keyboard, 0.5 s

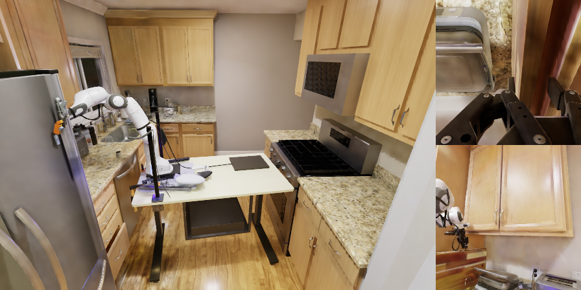R -1159 537 1137, -38 93 1, -3 0 -100, 44. Camera 893, 0 38 92, 100 0 0

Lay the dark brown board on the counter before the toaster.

> a1 f15
